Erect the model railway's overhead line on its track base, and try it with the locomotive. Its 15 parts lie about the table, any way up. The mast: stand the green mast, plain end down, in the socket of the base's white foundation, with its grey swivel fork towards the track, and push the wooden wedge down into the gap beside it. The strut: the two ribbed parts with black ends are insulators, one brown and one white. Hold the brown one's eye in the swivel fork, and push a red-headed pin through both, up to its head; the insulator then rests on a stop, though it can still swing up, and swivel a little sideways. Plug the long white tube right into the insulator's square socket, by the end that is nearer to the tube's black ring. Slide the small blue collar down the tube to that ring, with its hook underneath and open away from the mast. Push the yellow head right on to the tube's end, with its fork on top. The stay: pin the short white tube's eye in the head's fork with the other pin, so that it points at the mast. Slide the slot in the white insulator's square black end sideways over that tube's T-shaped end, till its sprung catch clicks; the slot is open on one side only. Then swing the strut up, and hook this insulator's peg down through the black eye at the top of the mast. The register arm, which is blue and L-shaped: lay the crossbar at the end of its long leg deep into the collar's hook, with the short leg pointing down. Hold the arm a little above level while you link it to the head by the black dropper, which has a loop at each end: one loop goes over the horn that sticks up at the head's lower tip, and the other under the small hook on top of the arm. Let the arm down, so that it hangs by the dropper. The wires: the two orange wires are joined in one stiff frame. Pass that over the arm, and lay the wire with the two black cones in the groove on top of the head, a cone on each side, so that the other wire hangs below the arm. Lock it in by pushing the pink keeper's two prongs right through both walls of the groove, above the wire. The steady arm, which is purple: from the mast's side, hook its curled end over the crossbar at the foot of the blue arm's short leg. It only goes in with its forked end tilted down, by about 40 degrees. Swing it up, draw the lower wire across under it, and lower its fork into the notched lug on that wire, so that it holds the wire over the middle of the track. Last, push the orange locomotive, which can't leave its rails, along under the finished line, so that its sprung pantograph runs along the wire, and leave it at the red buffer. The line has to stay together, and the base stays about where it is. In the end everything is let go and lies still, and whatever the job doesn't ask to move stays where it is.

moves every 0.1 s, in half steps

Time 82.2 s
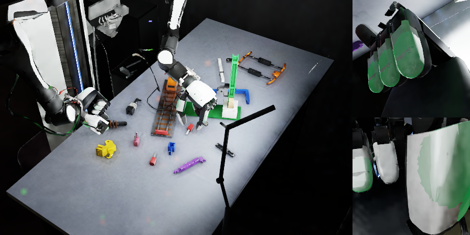C545 R436754504526597502506500400034 L511755501469571436590500457036

R502514502 L498516500
R502514500 L498516500
R502516500 L498518500
R502514500 L498514500
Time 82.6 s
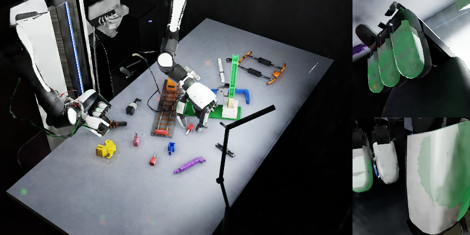C545 R436757504526597502506500400034 L512758500470571436590500457036

R500508500 L498508502
L498504500
L498504502
L498504502
L498504500
L498504500
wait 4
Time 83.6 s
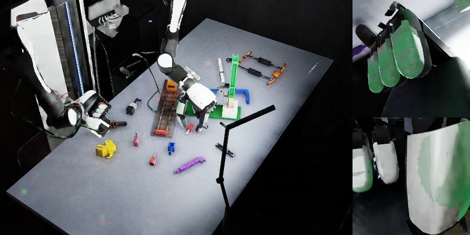C545 R436757504526597502506500400034 L512758500470571436590500457036

R500500500500500500473 L498506502500498500472
R500500500500500500473 L498510502500498502472
R500500500500500500482 L500512502502500500482
R500500500500500500494 L506512503
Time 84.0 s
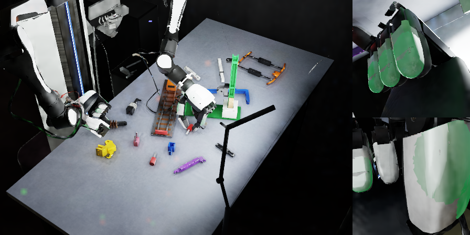C545 R436757504526597502506500400020 L511758500469570436590500457014

R500500500500500500494 L504510504
R500500500500500500494 L505510506
L505510506
L505510506
L505510506
L505510506
L505510506
L505510506
L505510506
L505510506
L505510506
L505510506
L505510506
L505510506
L505510506
L505486506
L507460505
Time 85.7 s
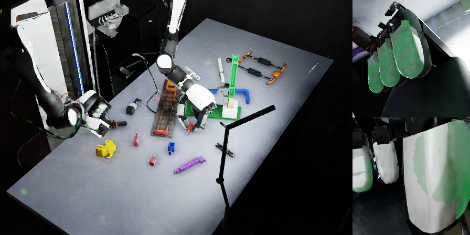C545 R436757504526597502506500400020 L510758500469571437590501456014

L503434506498494504490
L500414500491490509490
L504404500489488509490
L508436503492492505490
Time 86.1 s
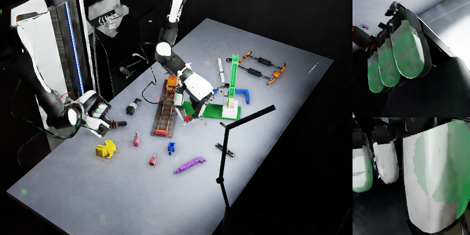C545 R436757504526597502506500400020 L508746500467567434591505460014

L503438510491486513490
L492430517488480523490
L494442515490484517490
L504446518490482517490
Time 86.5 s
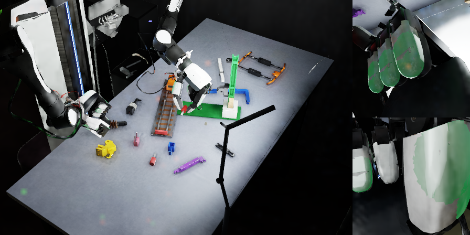C545 R436757504526597502506500400020 L505736501466559427594514468014

L505448526490476523490
L510450533489470527490
L516452533487470528490
L522462538489470527490
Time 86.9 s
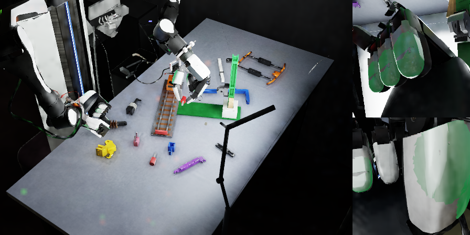C545 R436757504526597502506500400020 L505729506469547418593531483014

L528466539491468525490
L532468539491466525490
L534472539489468525490
L536474538488468523490
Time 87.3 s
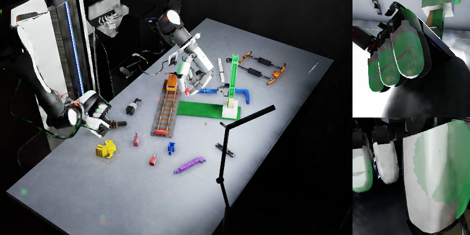C545 R436757504526597502506500400020 L509725512479537409588548499014

L538476540488466523490
L540478540488466523490
L540480540488466523490
L544480538488466523490
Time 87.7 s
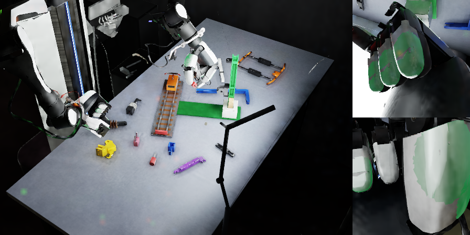C545 R436757504526597502506500400020 L515723518494528404577563513014

L544482538488466523490
L544482536488464521490
L546484535488464521490
L544486534488466521490
